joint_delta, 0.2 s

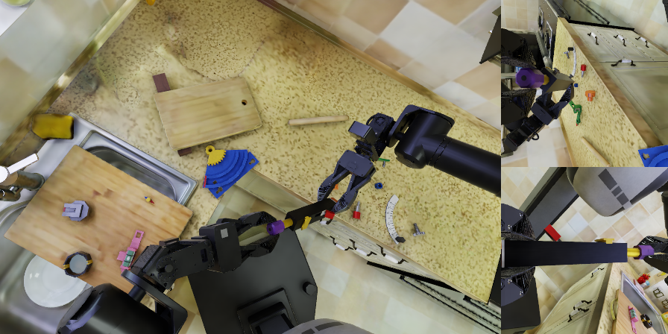R joints -76 -66 106 -88 -62 4 89, 278 -209 143, -54 78 -32, 75 28 -59, 32. L joints -49 59 -53 -136 -130 -36 39, 295 -33 248, -11 -85 -51, 98 -17 6, 26. Camera 363 79 799, 13 -20 -97, -36 -92 14

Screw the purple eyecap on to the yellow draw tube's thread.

R498497503501507505499468 L503509498496470526509496
